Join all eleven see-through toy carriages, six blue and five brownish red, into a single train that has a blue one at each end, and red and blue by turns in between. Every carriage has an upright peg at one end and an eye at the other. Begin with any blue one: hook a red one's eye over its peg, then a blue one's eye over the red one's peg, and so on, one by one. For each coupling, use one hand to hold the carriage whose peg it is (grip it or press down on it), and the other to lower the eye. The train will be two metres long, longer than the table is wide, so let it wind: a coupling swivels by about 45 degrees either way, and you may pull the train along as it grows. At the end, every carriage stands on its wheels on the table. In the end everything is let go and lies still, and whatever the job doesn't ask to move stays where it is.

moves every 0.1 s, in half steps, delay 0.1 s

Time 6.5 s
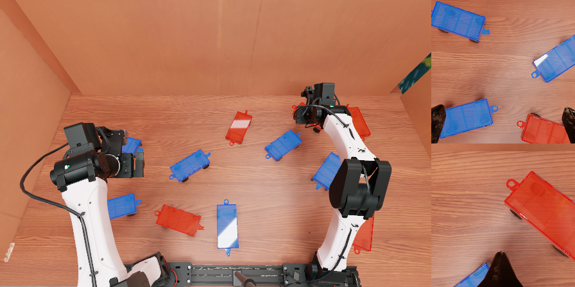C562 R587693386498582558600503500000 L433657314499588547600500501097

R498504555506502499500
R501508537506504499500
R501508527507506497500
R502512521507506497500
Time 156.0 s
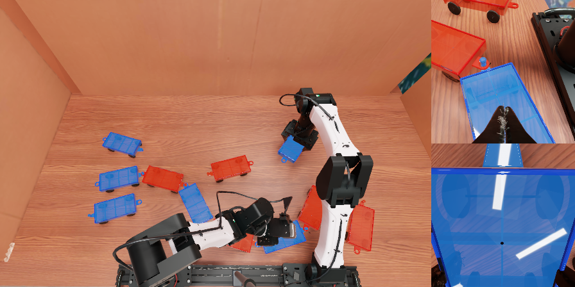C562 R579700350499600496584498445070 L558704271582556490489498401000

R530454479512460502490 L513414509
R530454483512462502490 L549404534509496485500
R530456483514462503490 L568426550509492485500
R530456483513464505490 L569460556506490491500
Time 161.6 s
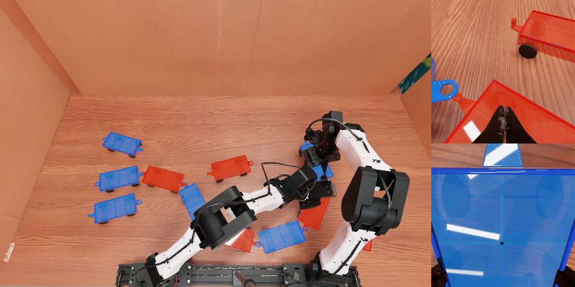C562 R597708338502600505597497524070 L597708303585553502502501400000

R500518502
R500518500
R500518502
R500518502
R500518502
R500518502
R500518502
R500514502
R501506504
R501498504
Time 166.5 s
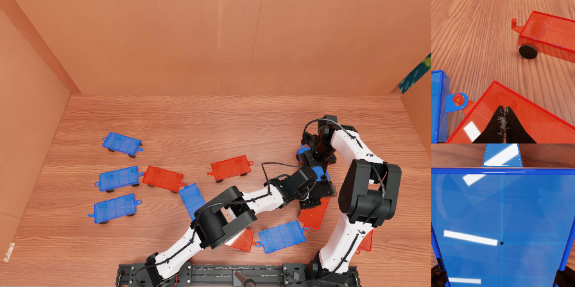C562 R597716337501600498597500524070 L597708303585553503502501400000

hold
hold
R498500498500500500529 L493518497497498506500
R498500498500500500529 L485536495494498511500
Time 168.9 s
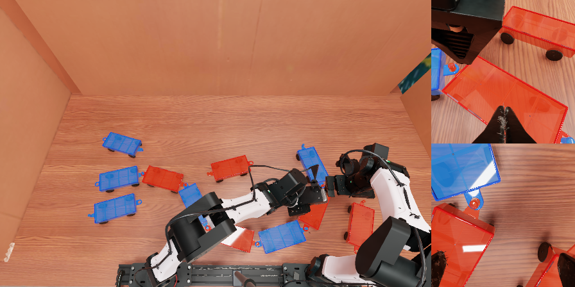C562 R611701303499600510600502493097 L584699295582557501503498400000

R524482425518518501500 L500452510506496491500
R516482448516512501500 L498452510505498493500
R516484450516510499500 L512452514505496493500
R519488443516510499500 L523450519503494494500
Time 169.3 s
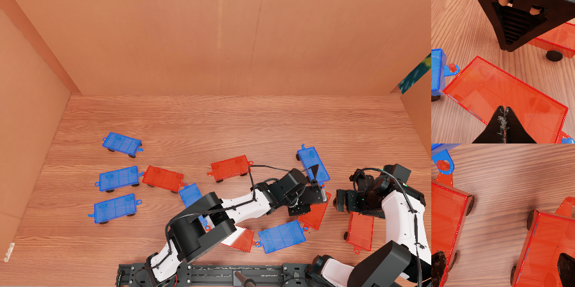C562 R615700292500599515598502482097 L584699295582557501503498400000

R524488427516514499500 L536446525503492494500
R516486450515508499500 L538448526505492493500
R513490452515506497500 L547466529503492494500
R514494446515508499500 L555482531502494498500
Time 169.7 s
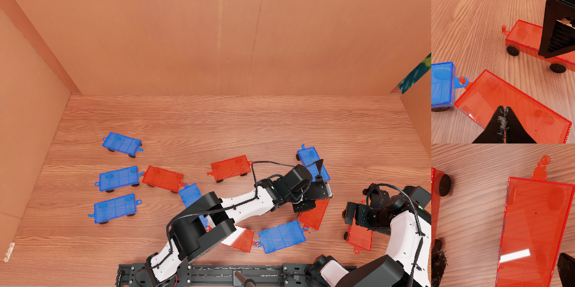C562 R620700281503598519596503472097 L587695299583556504505499400000

R517494442515510497500 L561482530
R513492454515506497500 L555476523
R503492472513500496500 L542470514503498494500
R500500490507498495500 L527482509503500494500
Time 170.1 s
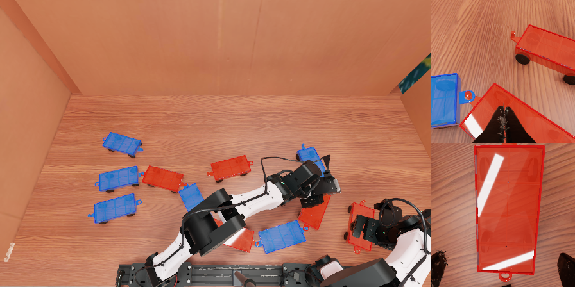C562 R624701272505597523593504463097 L594696303582557505507498400000

R498504500505496497500 L517494507503502494500
R498506502503500496500 L513502505505504495500
R498508500 L511502504505504495500
R498508498500502498500 L507500503505506495500
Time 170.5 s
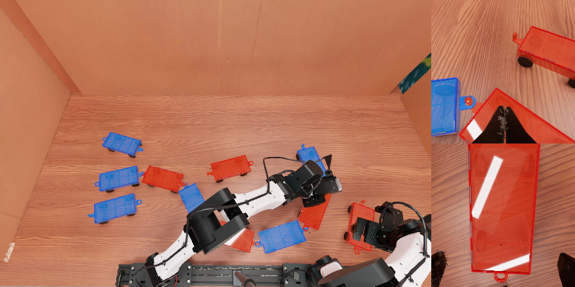C562 R624702271506597524593503464097 L596698303583556505507499400000

R498508498 L506504501503506494500
R501508496498502498500 L504508499503508496500
R499510494496504497500 L501516494502508498500
R499506496 L499514496502508498500
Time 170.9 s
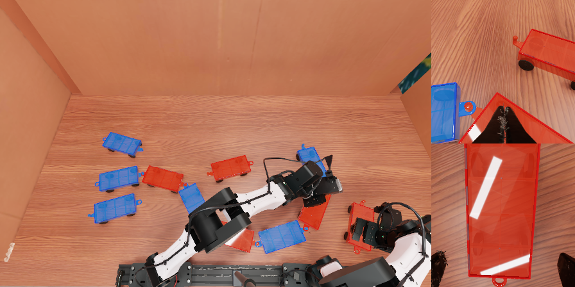C562 R625704271507597524593502464097 L598699304584554504505500400000

R499504496 L498508498502506498500
hold
R496500497
R496498497
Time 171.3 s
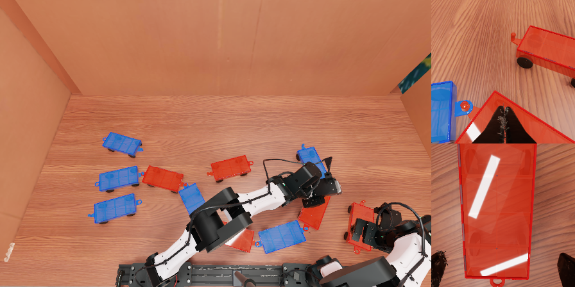C562 R625704270508597523593501462097 L598700303584554503504500400000

R496498499
hold
R496498499
R496498499
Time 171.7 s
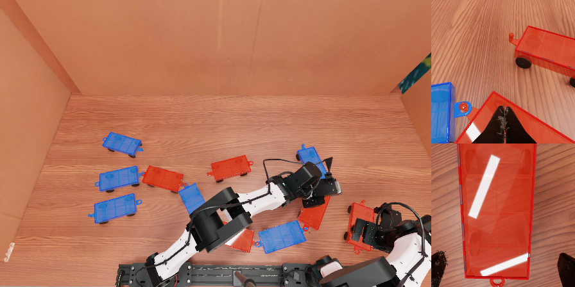C562 R625704270508597523593501462097 L598700303585553502502501400000

R496498499
R496498499
hold
hold
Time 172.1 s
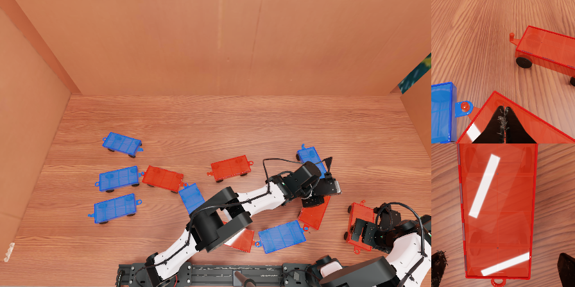C562 R625705270508597522592501462097 L597700303585553502502501400000

hold
hold
hold
hold
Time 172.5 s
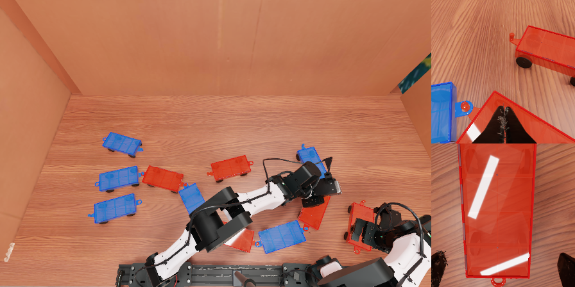C562 R625704270509597523592501462097 L597700303585553502502501400000

R498518500 L500502500
R498532502 L500506500
R498536502 L500508502
R498534502 L498508502
R498530502 L498508502
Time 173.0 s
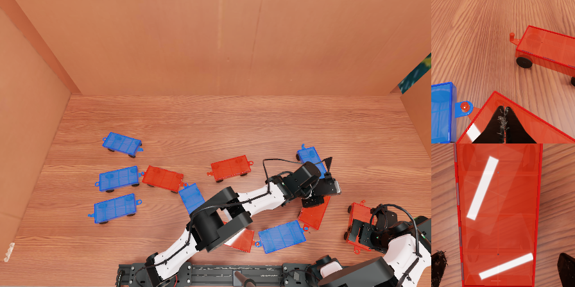C562 R625709270510597523592500462097 L597701303585553502502501400000

R498526502 L500506502
R498524502 L500504500
R498524500 L500506500
R498524500
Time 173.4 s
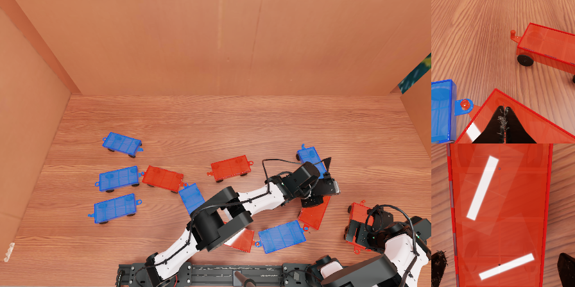C562 R624712270509597523592500462097 L597701303585553503502501400000

R498520500 L500504500
R500514500
R500510500
R502508500
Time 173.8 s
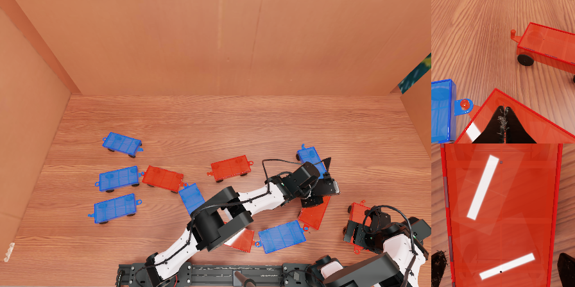C562 R624714270509597523592500462097 L597702304585553502502501400000

R502506500
R502506500
R502506502
R502506502
R502506500
R502506500
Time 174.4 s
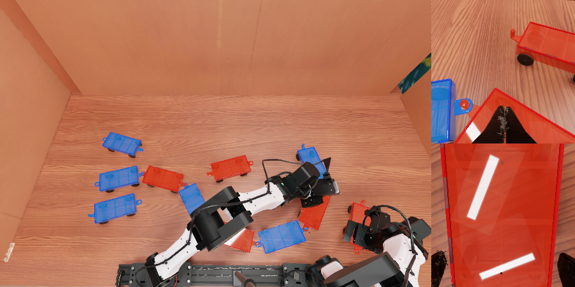C562 R624714271509597523592500462097 L597702303585553502502501400000

R502506500
R502504500
R502506500
R502504500
R502506500500500502462
R502506500500500502462
R502506500500500502482
R502504500500500502489
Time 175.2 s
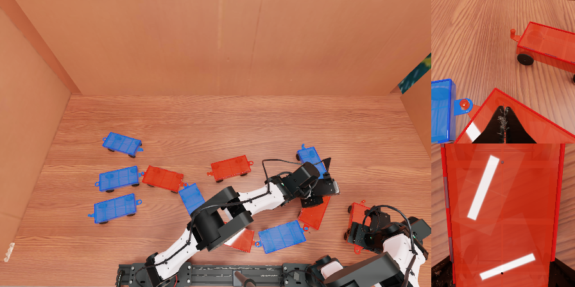C562 R624714271509597523592500462071 L597702303585553502502501400000

R502504500500500502489
R502504500500500502489
R500460502500498502490 L491462504500498502500
R499418506 L482426509500494502500
R501398529503488496490 L462420527500486498500
R514396556509482485490 L453404546509480487500
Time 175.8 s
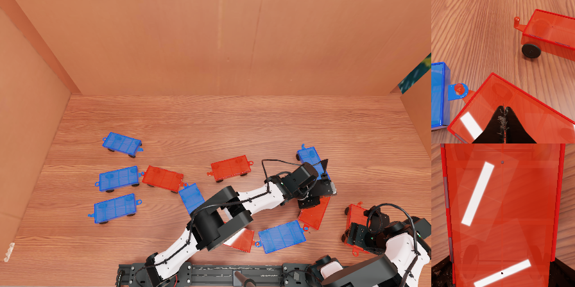C562 R620709269502598520593505463071 L594705303581559501503497400000

R505408562509480487490 L436412557509474487500
R504436544505488493490 L451436544506478491500
R499452551507484493490 L455452546503472494500
R490460563507478493490 L453454554503466494500
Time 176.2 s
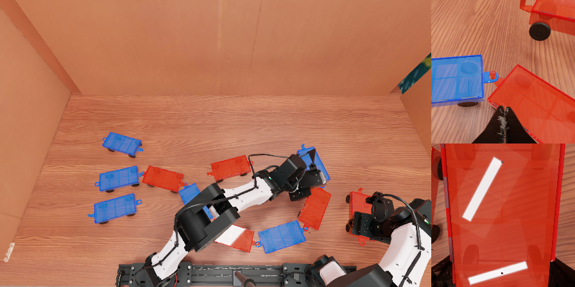C562 R619698278503597522597502474071 L585699310582556510513499401000

R485464568505476495490 L450450560503464494500
R482474574505474497490 L466444549505472493500
R479480577504472499490 L484442530505480493500
R482484574504474499490 L498446512505488493500
